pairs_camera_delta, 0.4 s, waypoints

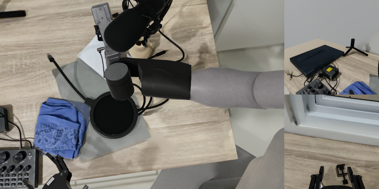R -93 -215 1033, -15 -70 70, 97 -22 -2, 53. L -239 178 824, -73 -53 43, 65 -73 20, 70. Camera 982, 0 -26 -97

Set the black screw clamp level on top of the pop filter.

R: position x=+16 y=-19 z=+26 rotation rx=+1.2 ry=+2.8 rz=+5.3 grip=+1
